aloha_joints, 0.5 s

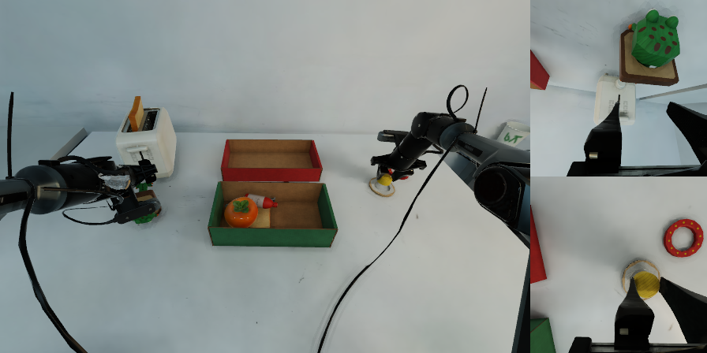R joints -9 131 -112 2 58 -3, 522 -363 49, 27 -3 -96, -12 -99 -1, 40. L joints -2 92 -52 72 23 86, 419 357 126, 69 34 -64, -47 88 -3, 77. Camera 15 32 512, 73 -2 -68, -1 -100 2
[-0.032, 1.598, -0.901, 1.249, 0.399, 1.495, 0.77, -0.152, 2.286, -1.948, 0.033, 1.019, -0.060, 0.40]

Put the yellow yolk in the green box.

[-0.032, 1.598, -0.901, 1.249, 0.398, 1.495, 0.78, -0.154, 2.257, -1.988, 0.032, 1.083, -0.057, 0.34]
